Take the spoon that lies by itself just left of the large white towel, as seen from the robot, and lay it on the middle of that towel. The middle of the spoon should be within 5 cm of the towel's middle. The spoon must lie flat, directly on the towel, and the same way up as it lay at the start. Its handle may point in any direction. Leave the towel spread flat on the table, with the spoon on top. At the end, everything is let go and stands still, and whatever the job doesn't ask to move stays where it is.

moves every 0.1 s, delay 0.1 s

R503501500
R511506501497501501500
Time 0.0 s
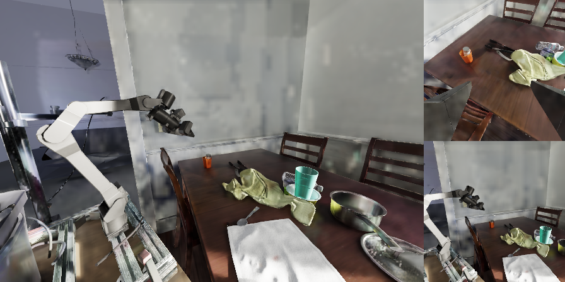C512 R471529420553562558575499433086

R523513501494502502500
R534519500492502502500
R545526497491503503500
R553532494490503505500
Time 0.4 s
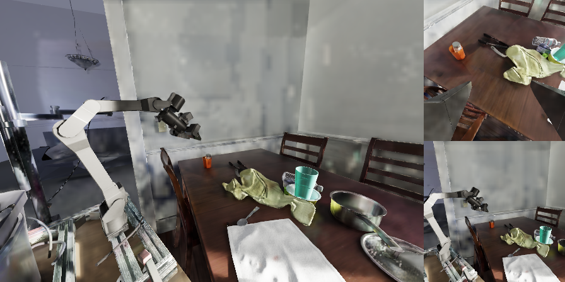C512 R481535419553568551573495432086

R560539488489503506500
R563547481489503507500
R565553472489503508500
R563558464490503510500
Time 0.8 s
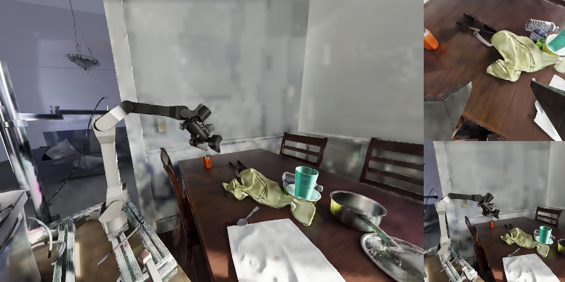C512 R505552413548579538570491429086

R559561458492503510500
R552563454494503510500
R544562451496503510500
R535558451497502509500
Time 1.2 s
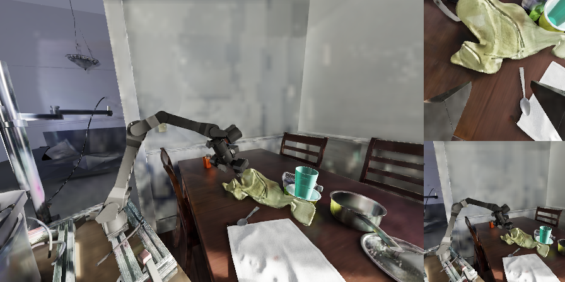C512 R527577395537589528568494427086

R527553455498502508500
R519545462499502507500
R512532472500501505500
R506519484
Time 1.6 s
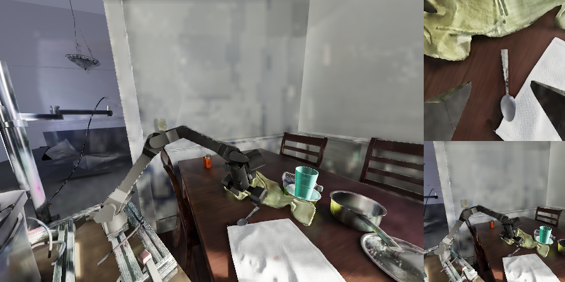C512 R536597378527593525566501425086

R503507494
R501501500
R501500501
hold
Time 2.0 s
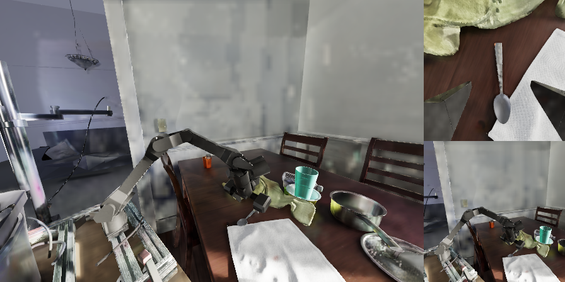C512 R537600375526593525566502425086

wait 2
R501506501500499500460
R502512501500498500460
R503511501500498500460
R503511501500497500475
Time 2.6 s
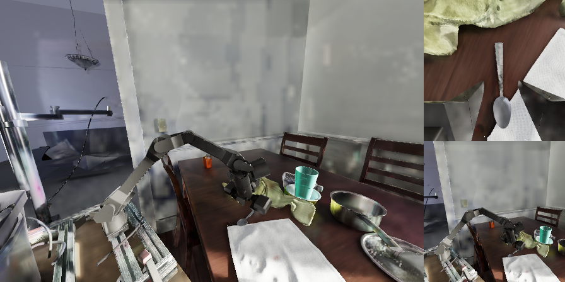C512 R537603375526593526567502426039

R503512502500497500500
R502510502
R502510502500498500500
R503511502
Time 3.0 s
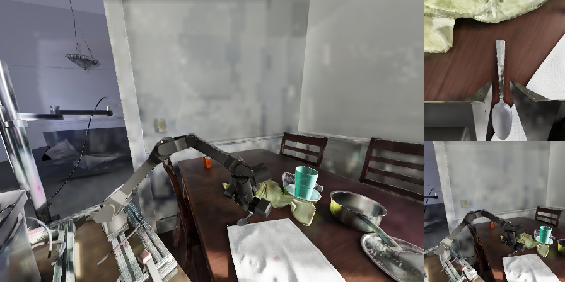C512 R538607376525593526569502428025

R503511501
R502510501
R501507501500500500476
R500503501500500500476
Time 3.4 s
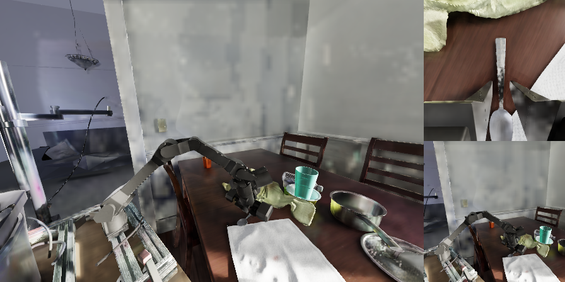C512 R539611376524593527570502429018

R500500500500500500490
R500500500500500500494
R500500500500500500494
R500500500500500500494
R500494500
R500488499
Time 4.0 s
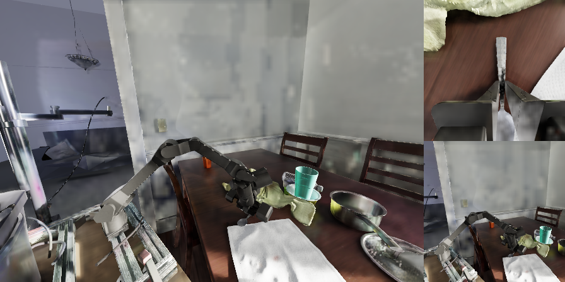C512 R539612376524593527570502429007

R500488499
R501487499
R501486499
R501486498
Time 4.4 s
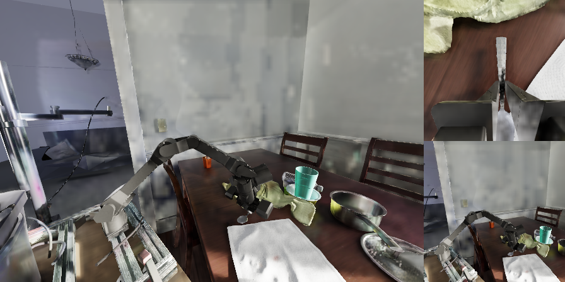C512 R539607376524593527570502429007

R502487497
R502487495
R502490496
R500495498
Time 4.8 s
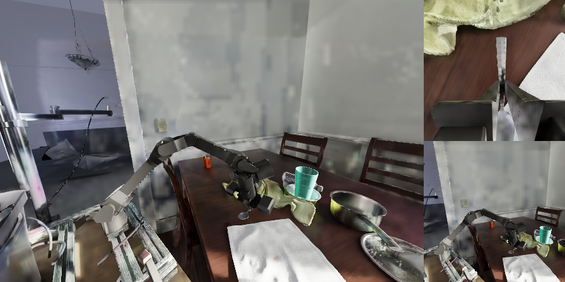C512 R540602374524593527570502429007

R500499500
hold
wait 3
R506501488499504500494
R519503459499512500494
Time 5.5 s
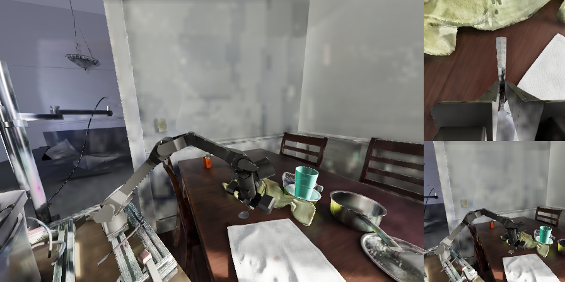C512 R540601374524593527570502429007

R531505424500522500494
R531507402500528500494
R522507406500526500494
R511506434500517500494
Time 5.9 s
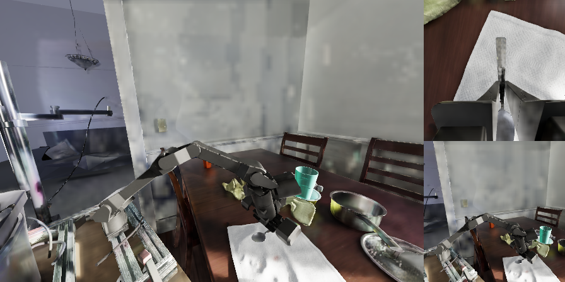C512 R550604344531593518546502411007

R504503474500507500494
R501501497
R501500502
hold
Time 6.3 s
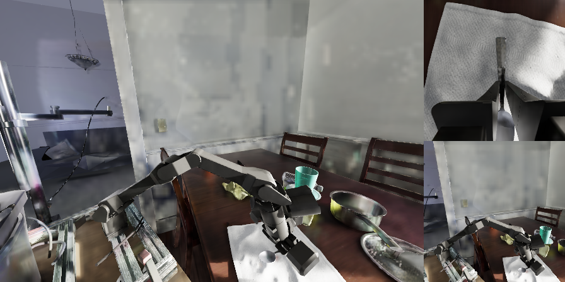C512 R552605333532594514537501407007

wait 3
R500501500
R500504500
R499505501
R499506500
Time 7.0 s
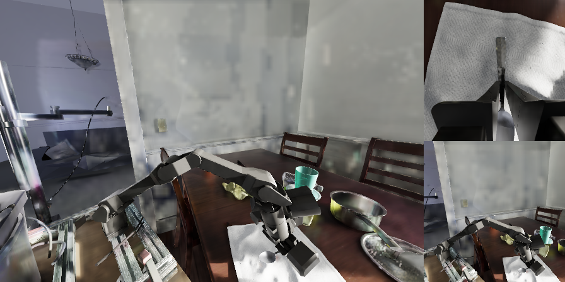C512 R552606333533593514536501407007

R500506500
R500505500
R500504500
R500505500
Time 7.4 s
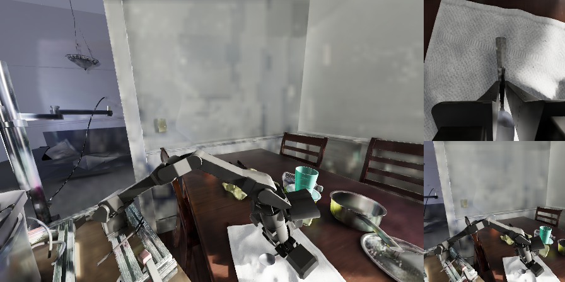C512 R552608333532594514536501407007

R500505500
R500506500
R500505500
R500503500
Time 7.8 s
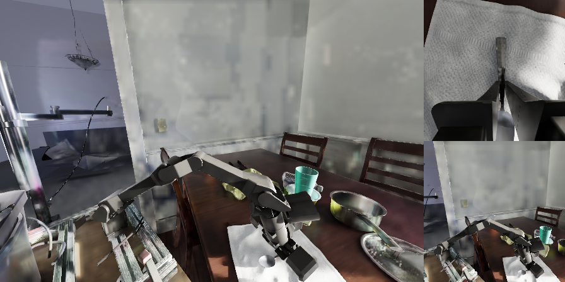C512 R552610333533593514536501407007

hold
hold
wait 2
R499501500500500500518
R500500500500500500518
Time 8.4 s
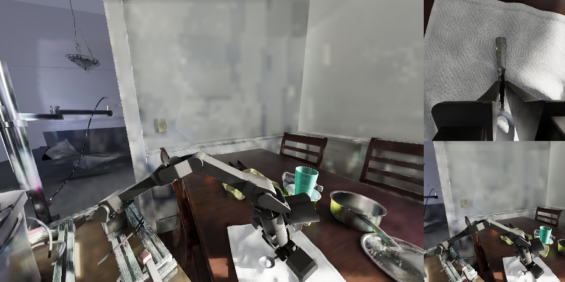C512 R551611333532594514536501407007

R500499500500500500516
hold
hold
hold
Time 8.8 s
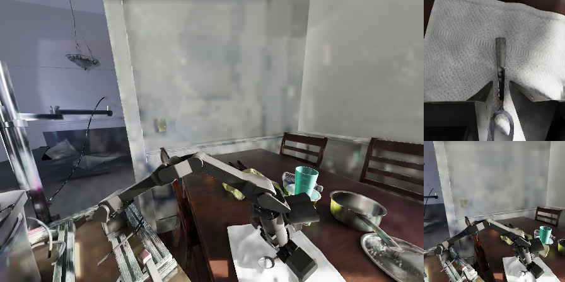C512 R551610333532594514536501407023

hold
hold
R499494499500500500516
R498489499500500500516
R497484498500500499506
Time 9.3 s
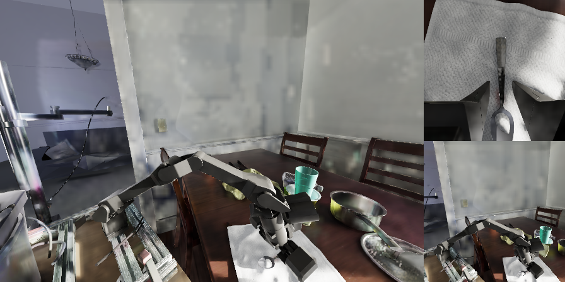C512 R551609333532594514536502407037

R498486498
R496488498500500500533
R494488498500500500533
R492487497500500500519
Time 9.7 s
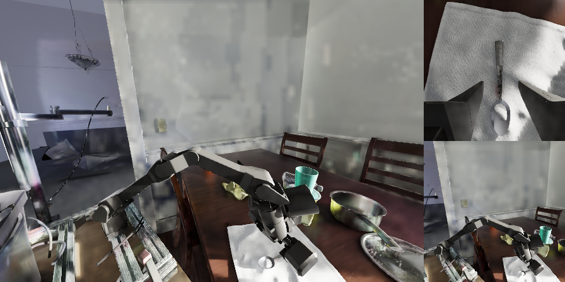C512 R550604332533593514536501407050

R492487497
R493487497
R493488497
R493488497500500500518
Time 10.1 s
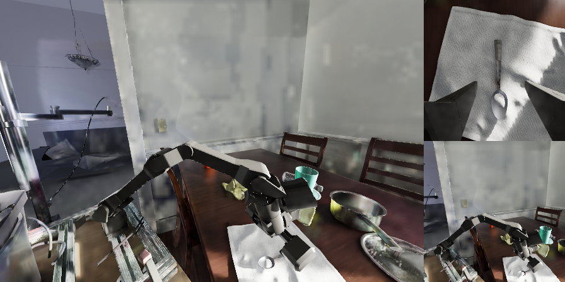C512 R547598331533593514536501407069

R492488498500500500518
R492487498500500500508
R495492498
R498497499
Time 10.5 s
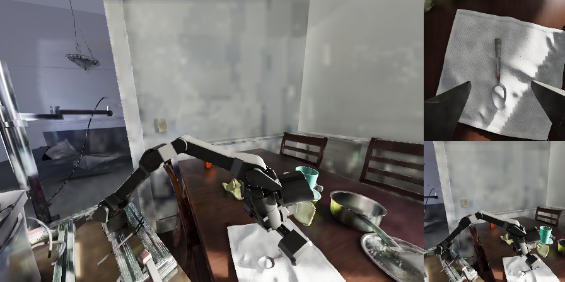C512 R545593330533593514535501406086

hold
hold
hold
hold
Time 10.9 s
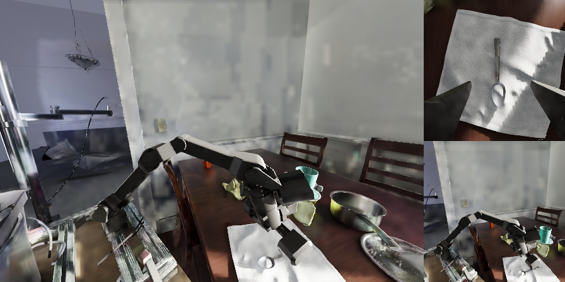C512 R544593330533593514535501406086

hold
hold
hold
hold
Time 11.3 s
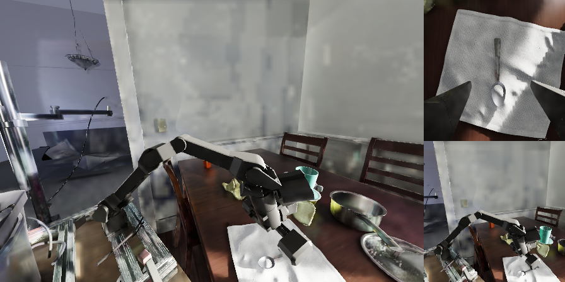C512 R544593330533593514536501407086

hold
hold
hold
hold
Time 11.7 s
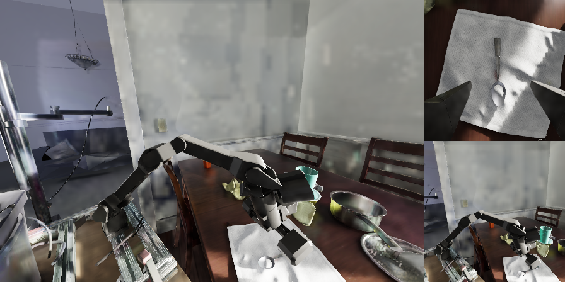C512 R544593330533593514536501407086

done
